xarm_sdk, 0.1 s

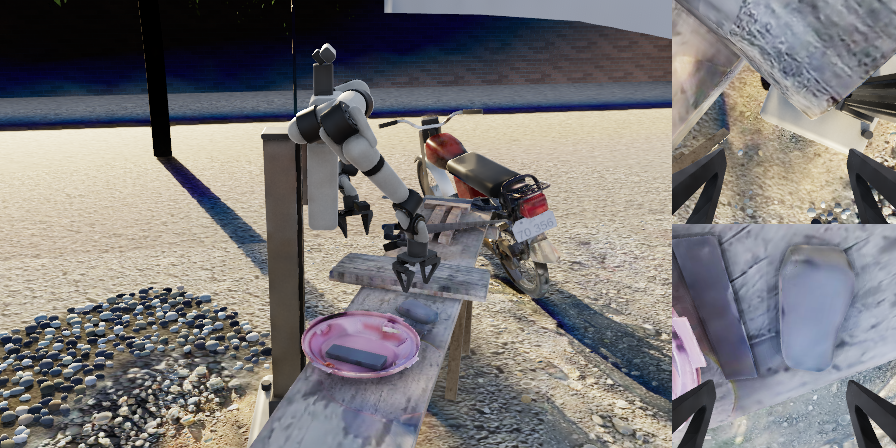R 290 -338 113, 0 -1 -100, 73 68 -1, 84. L 139 126 86, 16 -33 -93, -92 -39 -2, 77. Base. Camera 74 -1857 845, 0 94 -34, 100 0 0
right.set_servo_cartesian([290.1, -337.5, 113.1, -179.7, 0.6, 133.0])
right.set_gripper_position(793)
left.set_servo_cartesian([139.2, 126.2, 85.8, -178.9, -21.1, -67.6])
left.set_gripper_position(726)
base.move(0.0, 0.0, 0.0)

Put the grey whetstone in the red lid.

right.set_servo_cartesian([296.4, -326.6, 107.4, -180.4, 0.6, 132.5])
right.set_gripper_position(807)
left.set_servo_cartesian([130.7, 113.3, 85.7, -179.3, -22.5, -65.8])
left.set_gripper_position(754)
base.move(-0.1, -0.1, 0.0)
